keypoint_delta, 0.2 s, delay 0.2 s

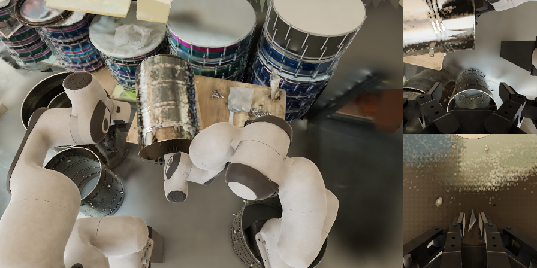R -122 1081 474, -13 59 80, 99 0 16, 23. L -299 807 408, 0 100 2, 5 2 -100, 85. Camera 1123, 1 88 47, 100 -1 0

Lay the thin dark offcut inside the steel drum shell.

R514442412471501496536501504
